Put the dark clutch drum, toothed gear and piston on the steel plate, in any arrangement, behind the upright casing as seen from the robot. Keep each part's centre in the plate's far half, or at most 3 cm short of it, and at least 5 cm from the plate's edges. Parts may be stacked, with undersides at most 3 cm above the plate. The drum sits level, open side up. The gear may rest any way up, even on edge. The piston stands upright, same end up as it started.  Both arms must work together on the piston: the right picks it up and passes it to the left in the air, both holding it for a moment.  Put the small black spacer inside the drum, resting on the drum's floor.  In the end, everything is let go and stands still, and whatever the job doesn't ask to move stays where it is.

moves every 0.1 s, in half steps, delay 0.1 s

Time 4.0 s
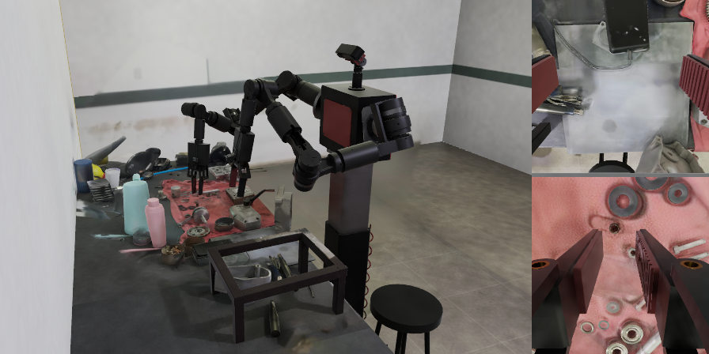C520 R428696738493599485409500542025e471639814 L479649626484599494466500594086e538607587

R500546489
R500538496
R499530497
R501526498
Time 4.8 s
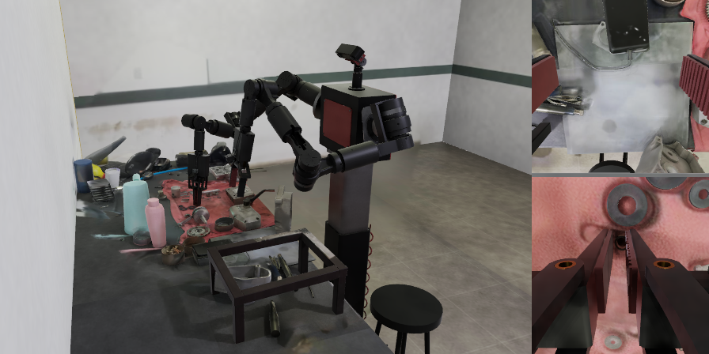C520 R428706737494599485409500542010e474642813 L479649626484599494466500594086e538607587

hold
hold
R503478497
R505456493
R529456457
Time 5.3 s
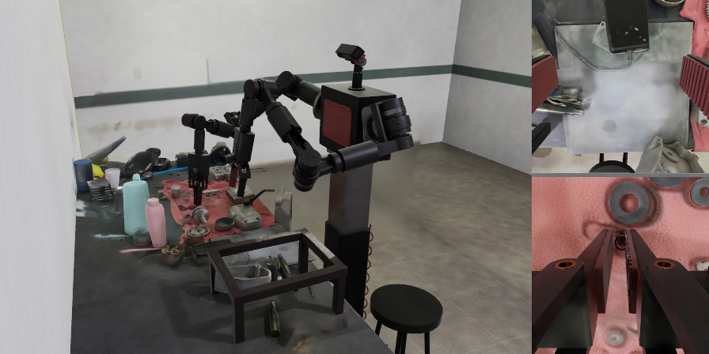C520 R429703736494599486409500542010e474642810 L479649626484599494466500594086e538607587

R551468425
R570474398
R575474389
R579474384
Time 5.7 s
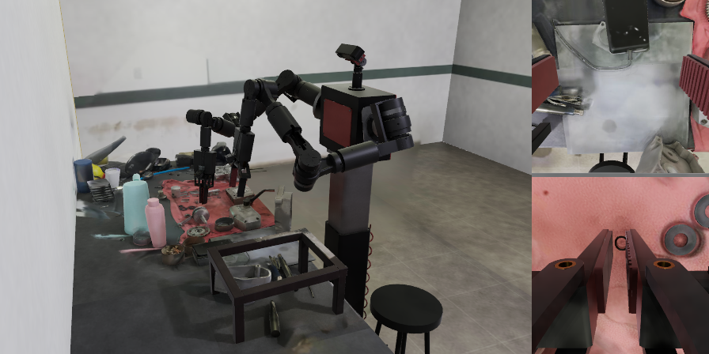C520 R441697718494599486410500543010e476639798 L479649626484599494466500594086e538607587

R581474385
R581474385
R581474385
R574478393
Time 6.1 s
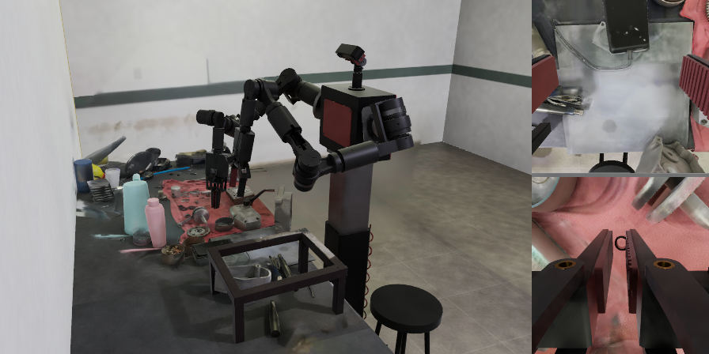C520 R456692696494599486409500542010e483635780 L479649626484599494466500594086e538607587

R568480402
R547498436
R526512465
R509512488
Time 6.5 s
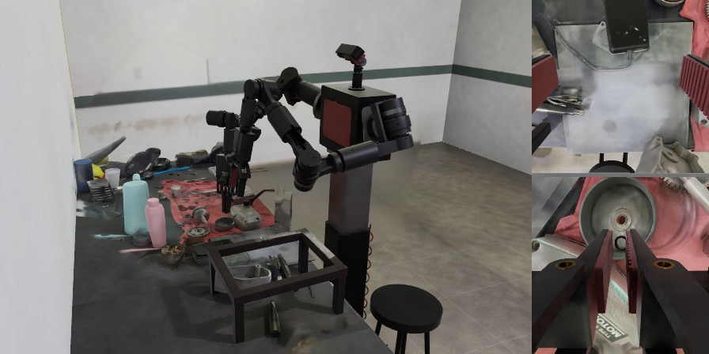C520 R466691682494599485409500542010e488630768 L479649626484599494466500594086e538607587

R503502497
hold
hold
R490508488
R479516477
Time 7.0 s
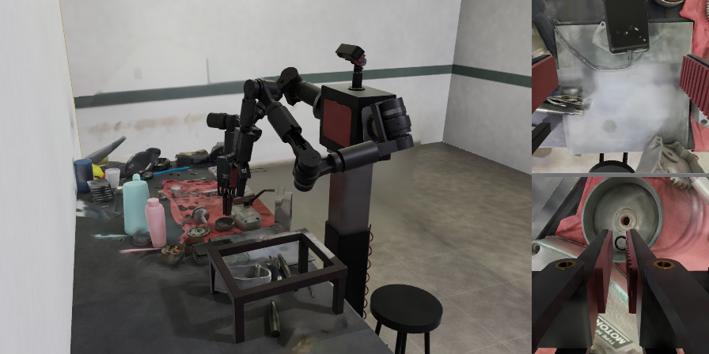C520 R466692681494599486409500542010e489630767 L479649626484599494466500594086e538607587

R480528478
R485536482
R492538488
R496536492
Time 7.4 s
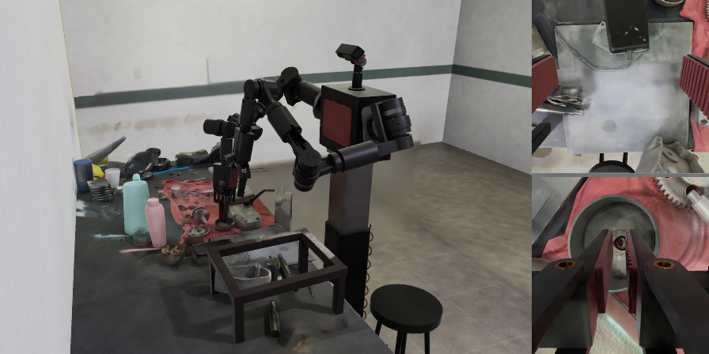C520 R463698677494599486409500542010e490628765 L479649626484599494466500594086e538607587

R500528496
R499522497
R500512500503500499506
R500504500502500501506
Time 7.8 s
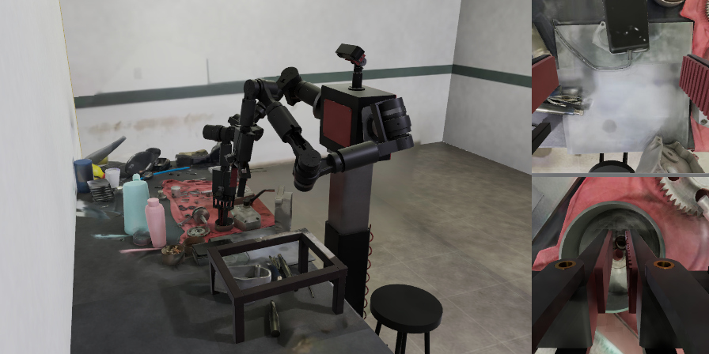C520 R462703676494599486409500542010e491628764 L479649626484599494466500594086e538607587

R500502500500500500505
hold
hold
hold
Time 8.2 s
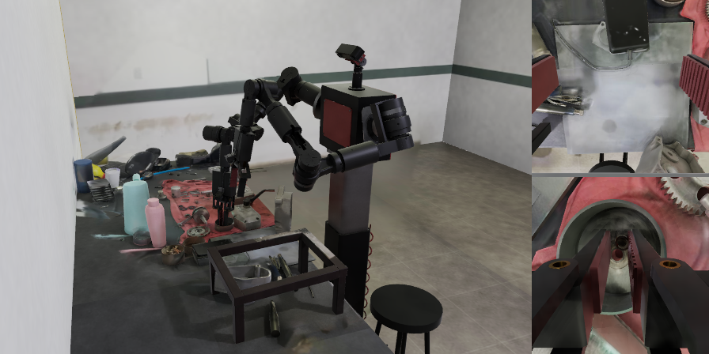C520 R462704676494599486409500542013e491628764 L479649626484599494466500594086e538607587

hold
R503478503
R504458506
R496440518497500501500 L494516517
R489432530495500502500 L489530534500502500500
R464456563487500506508 L485552565500506500500
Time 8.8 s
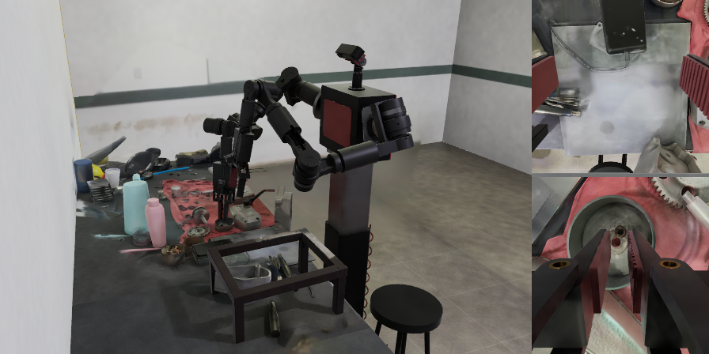C520 R462693680493599485409500542013e488630770 L478651629484598494466500594086e537609590

R444486594483498506508 L480568584500508500500
R430504615482498508511 L477580598501510498500
R430502615482498508508 L475584602499510497500
R432502616482498508511 L475584604499510497500
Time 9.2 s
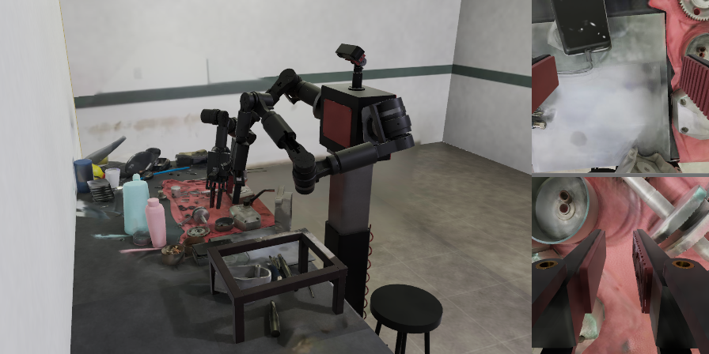C520 R451690696489596473408501540022e482640789 L474664645484599495471500596086e535613599

R430500615479500509508 L475584604501510498500
R432500616479500509510 L475584604501510498500
R432502616480500508507 L476584604501510498500
R432502616482500508511 L479580590501508498500
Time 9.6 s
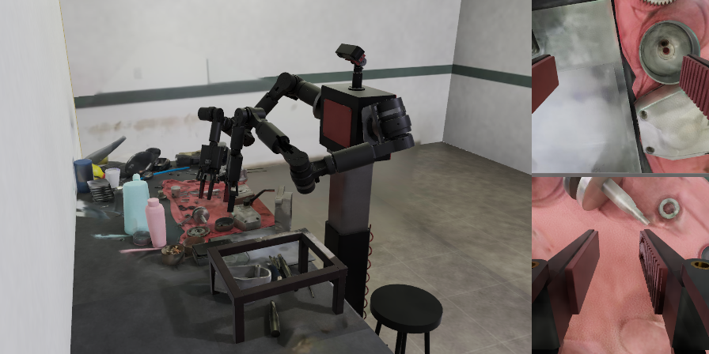C520 R438690718484590459407501538032e481649818 L468682666485599496478500598086e533617614

R431500617482500508508 L481574576499506497500
R434500616480500508511 L487558542
R433500618480502508507 L494544517
R436502617481502506510 L499524502
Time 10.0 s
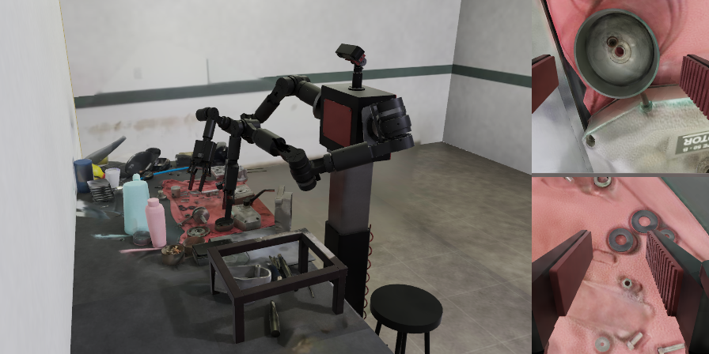C520 R424689740479582446407500536043e488653843 L464695679486599497482500598086e533619626

R436502615481500506508 L500508500
R434500614479500505511
R434500614479502505508
R437504601482502504509
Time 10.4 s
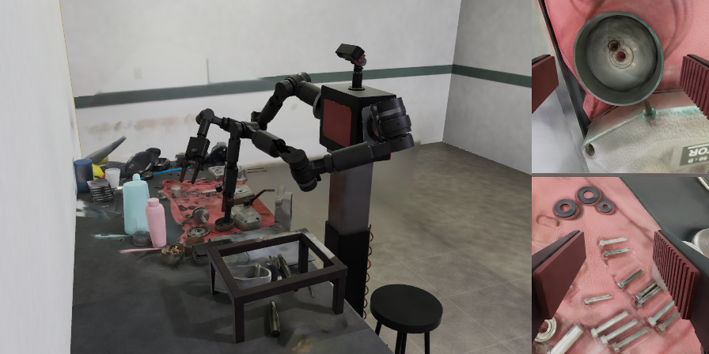C520 R411688763476572434406499533053e497654857 L464697678486599497481501598086e533619626

R443510586482502504507
R464520540489502502505 Le497492490
R484528503 Le496490488
R497518490
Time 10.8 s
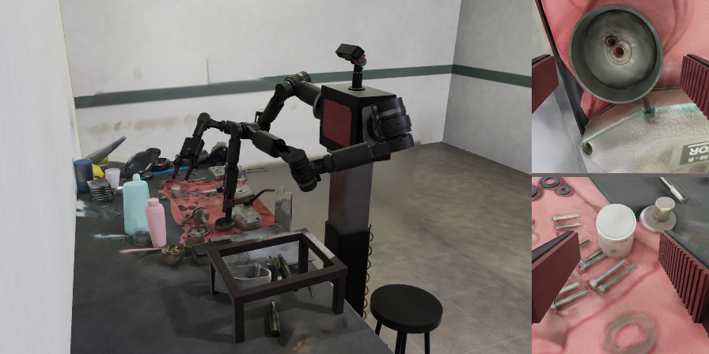C520 R402692775474564428406500534060e500654860 L465698678486599496482501598086e533619626

R500504496
R500500500
hold
hold
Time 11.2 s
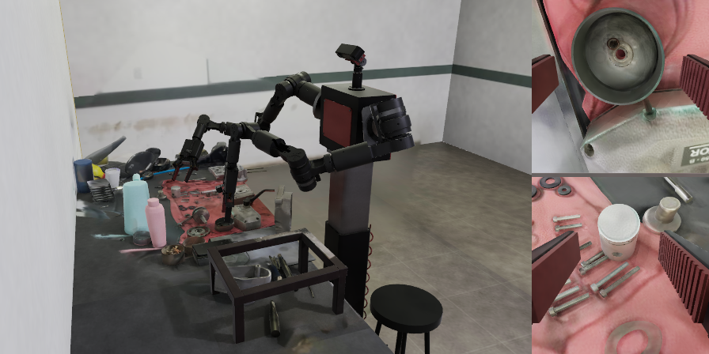C520 R402692775474564428406500534060e500655859 L465698678486599496482501598086e533619626

hold
hold
R498512489
R496522475
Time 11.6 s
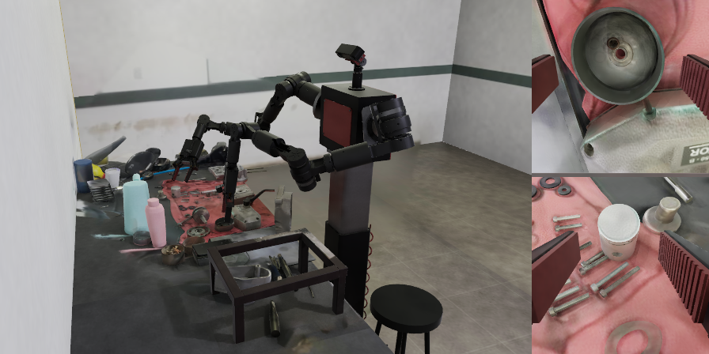C520 R402693775474564428406500534060e500655858 L465698678486599496482501598086e533618626

R494532470 L494512500
R493538472 L490526498502502501500
R492536476 L492532497
R492530476 L494532498
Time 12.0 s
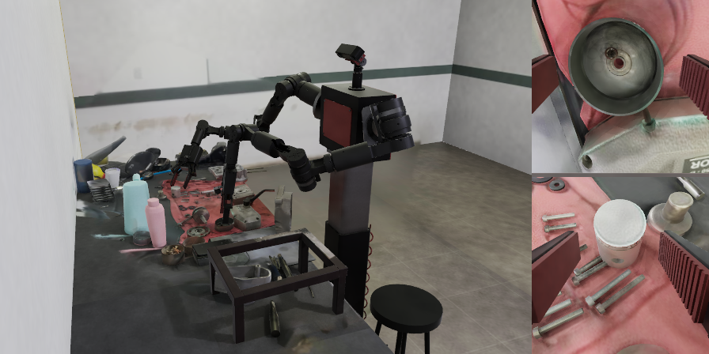C520 R400700769474564428406500534060e500657854 L462700678485599498482500598086e533619626

R493524478 L496528499
R495522479 L498524499
R498512489501500498470 L500514500500500500478
R500504496501500498470 L500506500498500499478e496490500
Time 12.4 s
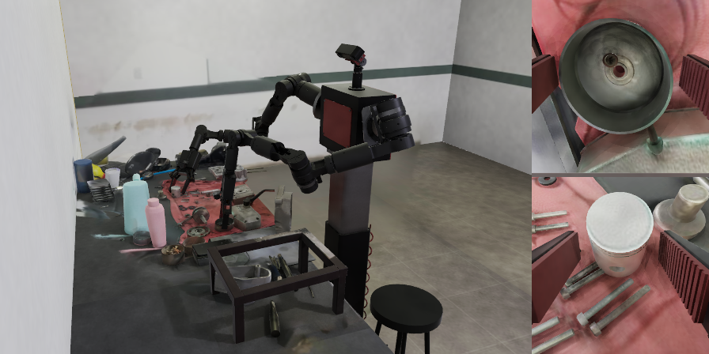C520 R399704765474564428406500534052e499658851 L462705678485599498482500598081e534620626

R498500499500500500478 L500502500500500500483e496488500
R500500500500500500493 L501500498500500500492
R500502500500500500493 L500500500501500498492
R499502502500500500493 L500502500501500498492
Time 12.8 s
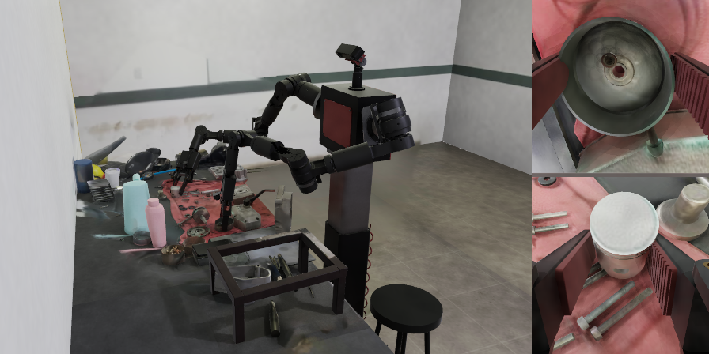C520 R399704765474564428406501534038e499658851 L462705678486599498482500598073e533619626

hold
hold
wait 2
R501480498 L500480500
R503458497 L501460498
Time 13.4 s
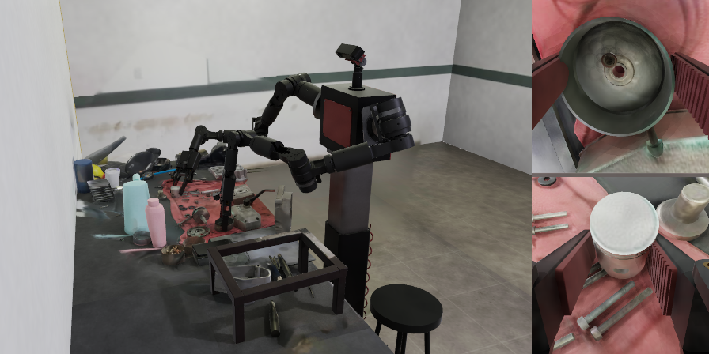C520 R399704765474564428406501534038e498658851 L462705678486599498482500598073e533619626

R524454464499492502490 L514440484
R542460437499486502490 L522424470
R560466413500480500490 L542440439
R567464399500478500490 L560460418
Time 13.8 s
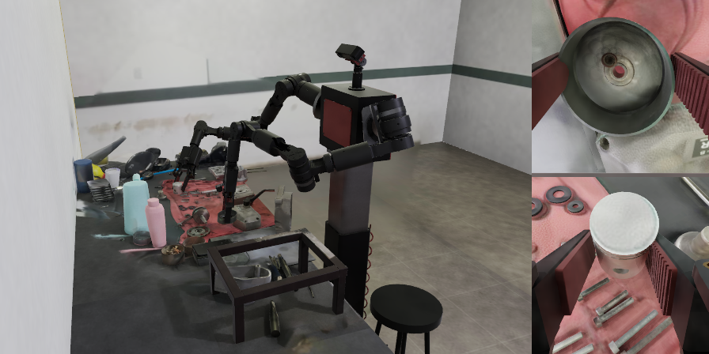C520 R405696757479564427404501529038e497657850 L466693674486599498482500598073e533617619

R570464396499478502490 L571488405
R570464396499478502490 L573506401
R571466394500478500490 L574518397
R572468392499476502490 L573524399
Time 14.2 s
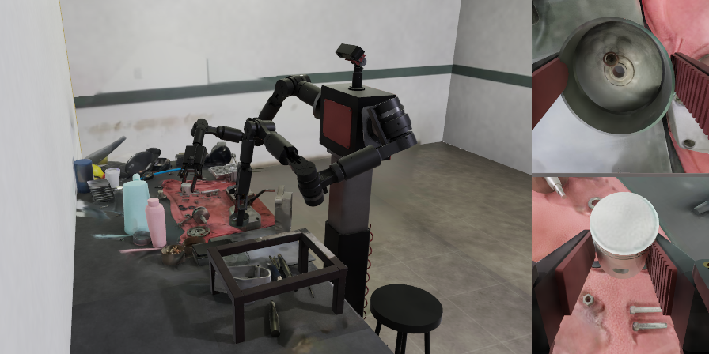C520 R420689734492565424401501512038e492657841 L482691654486599498483500599073e542623595

R572474392499476502490 L575526402
R572478392500476500490 L574526404
R572484390498476499490 L559526420
R572488390498478499490 L548526434498498499490
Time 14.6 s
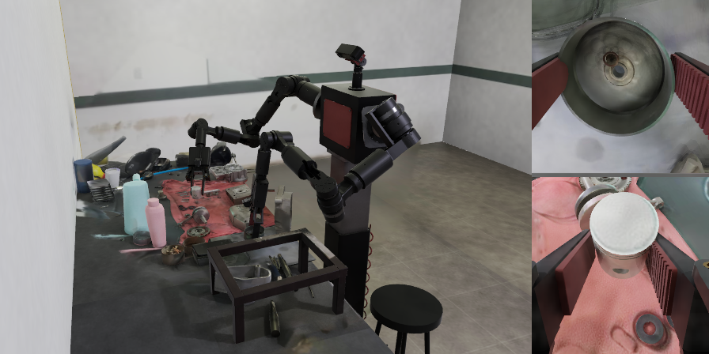C520 R435685712504564424400500495038e488656829 L496697635487599497482500598073e555628579

R576494392500478500490 L526532463
R574498391499476502490 L513538483
R574504391498476499490 L504530495
R574508393498478499490 L503522499
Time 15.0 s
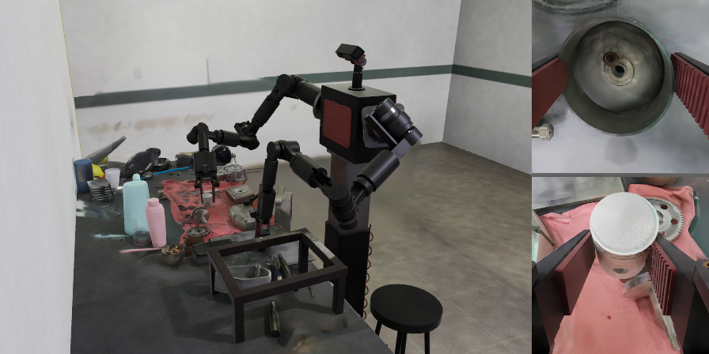C520 R448685694515564425402500481038e486654816 L500702630486599497482501598073e561630573

R574510391500478500490 L500512500500500500514e507512505
R576510392500478500490 L500504500500500500514e505510504
R568508402499480497490 L500502500500500500512
R562508414499482497490 L500500500500500500506
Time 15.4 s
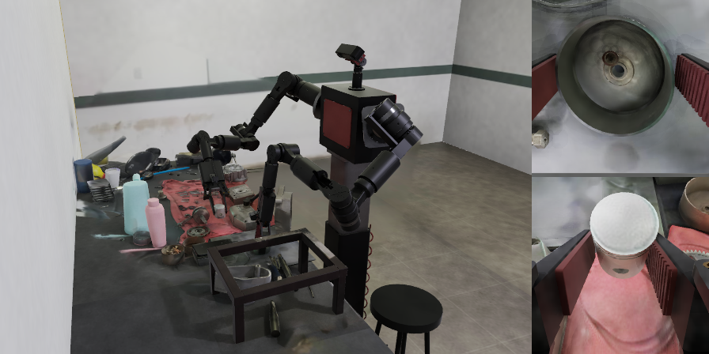C520 R464689670528564429407500464038e486650798 L499704630486599497482501598084e562631574

R544504439500488500490
R530500458500492500490
R514500480
R505498491
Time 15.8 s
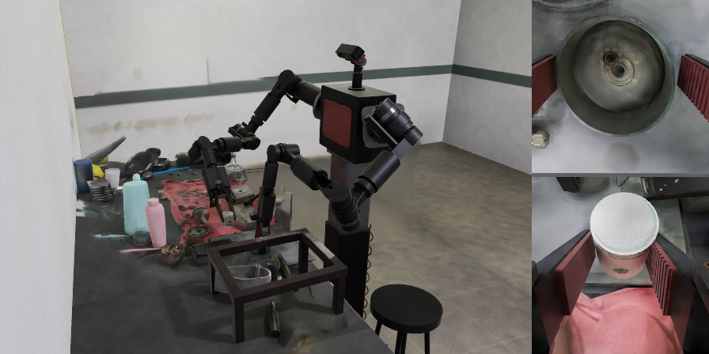C520 R470689661532564430409500458038e487646789 L499704630486599497482501598084e562631574

hold
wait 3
L502480501
L506458500
L497446509501512503500
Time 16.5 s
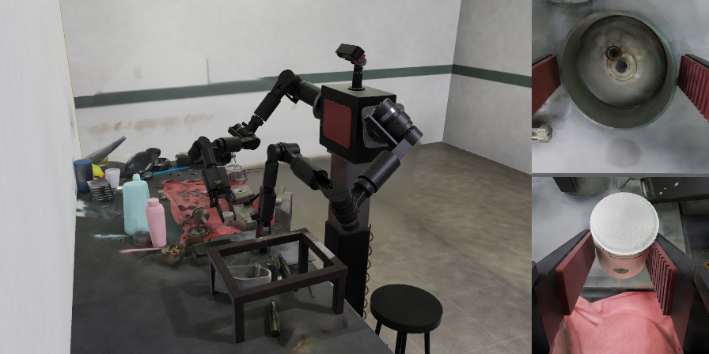C520 R470689661532564430409500458038e487646788 L501701630487599497482501598084e561630573

L487442517502524505500
L471448528505540510496
L458456533506552513500
L455462537508556514492
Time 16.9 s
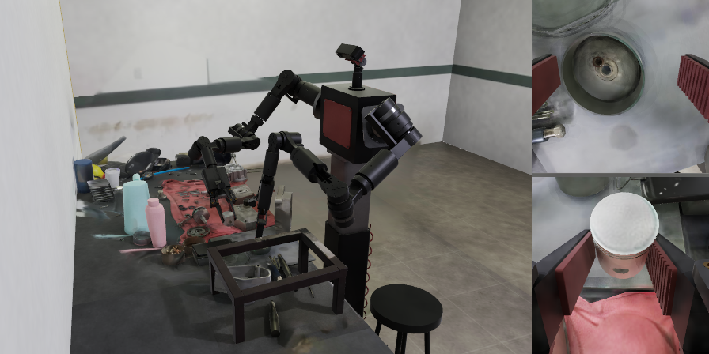C520 R470689661532564430409500458038e487646788 L496691636481598504511498599082e559626572

L455462537508556514495
L455462535508554514494
L455460537508554512500
L455460537508554512493e485492507
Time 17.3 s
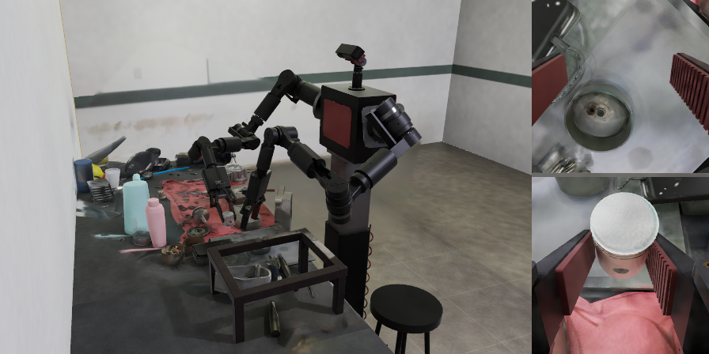C520 R470689661532564430409500458038e487646788 L488685642477596517548496588075e558623571

L455460537508554512495e481492512
L458464538508554512493
L456464537508554512500
L462472533507544511495
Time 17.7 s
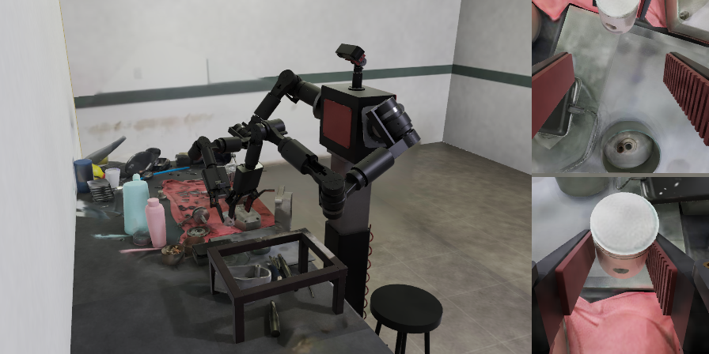C520 R470689661532564430409500458038e487646788 L478676650480592533583498555065e554621573

L468482529505534508500
L481504523503518503500
L487518519
L494514511
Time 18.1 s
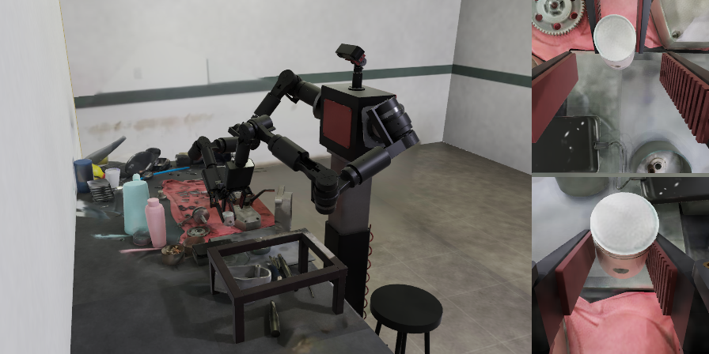C520 R470689661532564430409500458038e487646788 L473675655482590539591500542063e551619576

L499506504
hold
hold
L495514507
L493530512
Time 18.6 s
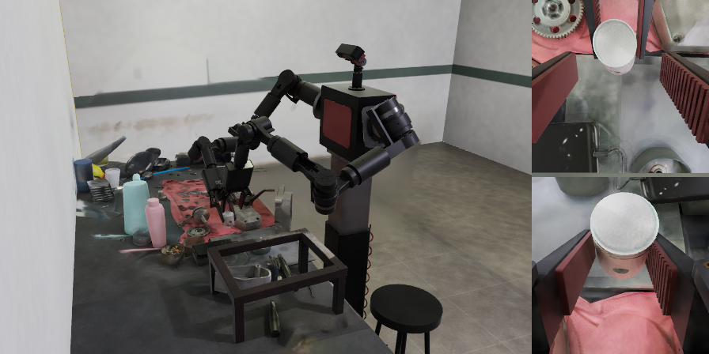C520 R470689661532564430409500458038e487646788 L472676656482590539591500542063e550620578

L495534513
L495532513
L496528511
L496526511
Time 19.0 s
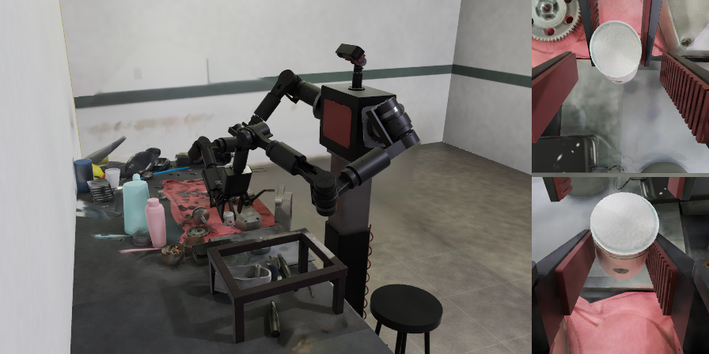C520 R470689661532564430409500458038e487646788 L471682658482590539591500542063e550622579

L498514506500500500468
L499504502500500500468
L500500500500500500477
L500500500500500500493
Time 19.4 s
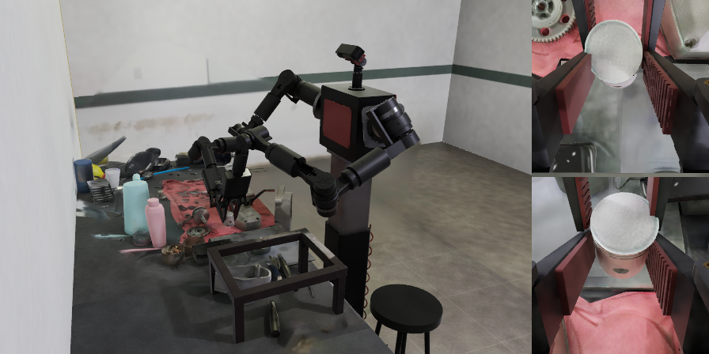C520 R470689661532564430409500458038e487646788 L471685659482590539591500542038e550623580

L500500500500500500493
L500500500500500500493
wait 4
R500500500500500500523
R500500500500500500523
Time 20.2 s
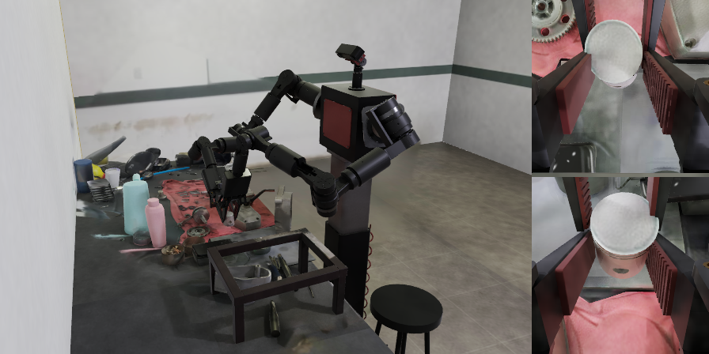C520 R470689661532564430409500458039e487646788 L471685659482590539591500542038e550623580

R493486514500500500519
R486472531500500500505
R470476536508508501500
R460488534516518502500
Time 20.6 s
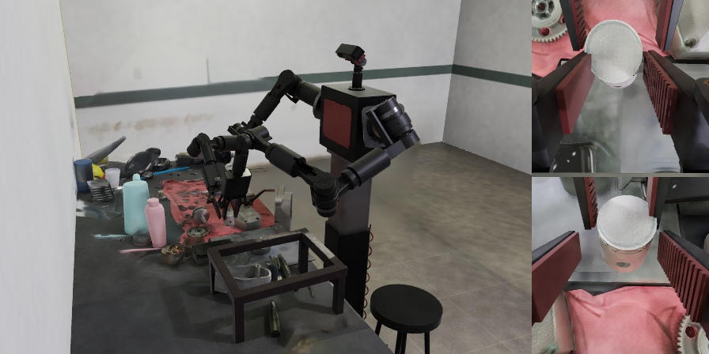C520 R469686664532565431409501459058e485645789 L471685659482590539591500542038e550623580

R445508527528530504510 L504506489500510500490
R435524521538540506510 L509510476500520500490
R432528517544542508515 L513516458501530498490
R434526518544542508510 L516520446501540498490
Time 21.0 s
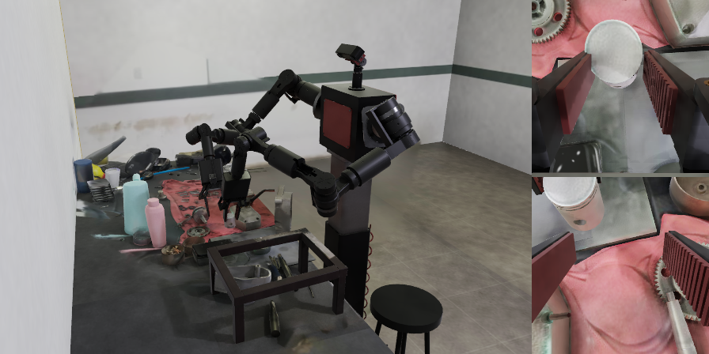C520 R455690671512582445401507489068e482639786 L473687656488591541596501527038e550623579

R436524517542542507513 L512524451501534498490
R439524514542542507509 L509524463501526498490
R451526512537534505510 L506530479501512498490
R462526510528526504506 L503536491
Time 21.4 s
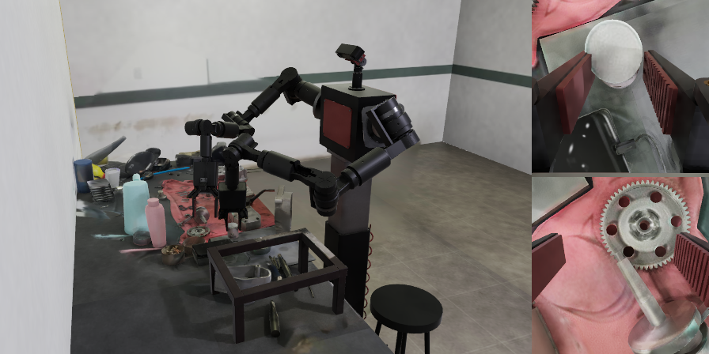C520 R443696674496595470402502520080e481627774 L475693647497591542600500508038e551623579

R478530507515514501505 L503530497
R494532504 L503522499
R499522504 L500512500498500499519
R499508502 L500504500500500500519
